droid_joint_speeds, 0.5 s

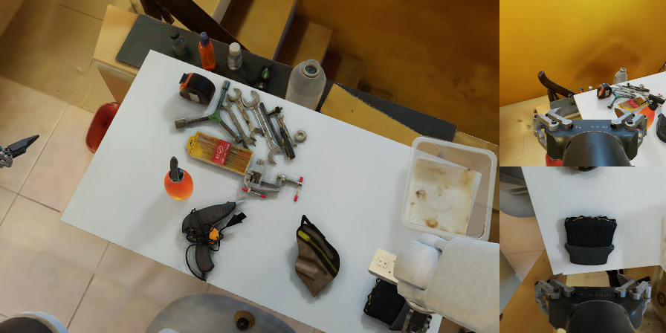R joints 69 80 -144 127 88 -32 -10, 279 -316 80, -5 -33 -94, 99 -14 -1, 102. L joints 141 -53 -114 -121 -53 34 51, 305 475 273, 79 -28 -55, -34 -94 -1, 102. Camera 151 -9 1089, 26 10 -96, 37 -93 0

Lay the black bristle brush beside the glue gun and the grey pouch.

[-0.12, -0.02, -0.02, -0.04, 0.04, 0.01, 0.11, 0.00, 0.00, 0.00, 0.00, 0.00, 0.00, 0.00, 0.00, 0.00]
